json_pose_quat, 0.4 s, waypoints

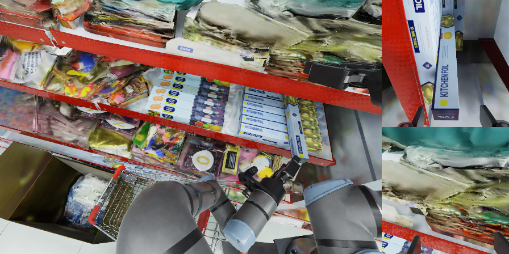R 374 -313 1450, 85 2 -53, 0 -100 -3, 87. L 295 -402 1105, 62 -78 -7, 4 -5 100, 69. Camera 130 -12 1675, 50 -10 -86, -11 -99 5
{"right": {"position": [0.374, -0.313, 1.450], "rotation": [0.015, -0.874, 0.007, -0.485], "gripper": 0.087}, "left": {"position": [0.295, -0.402, 1.105], "rotation": [0.646, 0.689, 0.239, 0.224], "gripper": 0.069}}

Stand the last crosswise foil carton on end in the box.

{"left": {"position": [0.331, -0.449, 1.093], "rotation": [0.657, 0.668, 0.252, 0.242], "gripper": 0.068}}
